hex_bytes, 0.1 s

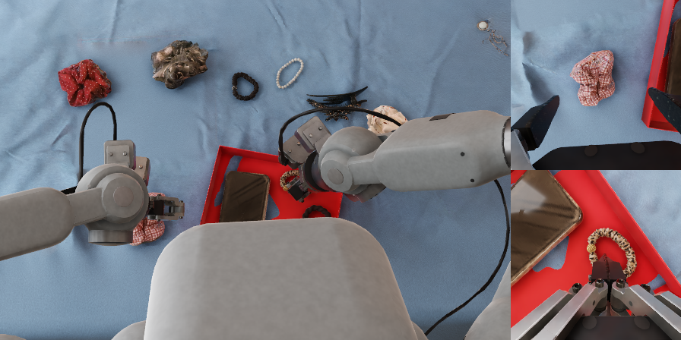R 77 1305 471, -18 96 20, 75 0 66, 0. L -190 1236 398, -1 98 22, 100 1 0, 100. Camera 1327, 0 93 36, 100 0 0

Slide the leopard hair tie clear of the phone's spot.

7DF7887F8800800800FFF8148C08177F6827814001
